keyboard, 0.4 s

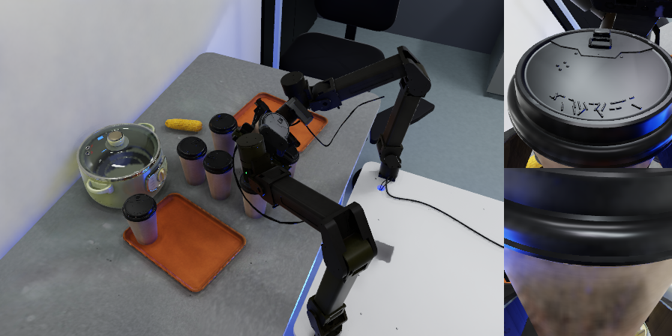R 21 863 942, -68 22 -70, -68 -55 49, 71. L 37 830 923, 15 22 96, 80 55 -25, 79. Camera 1111, 0 72 70, 100 0 0

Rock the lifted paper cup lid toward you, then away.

R> d5 f2 s2 k7 l14 x40 L> a3 r2 w2 k7 l15 x41
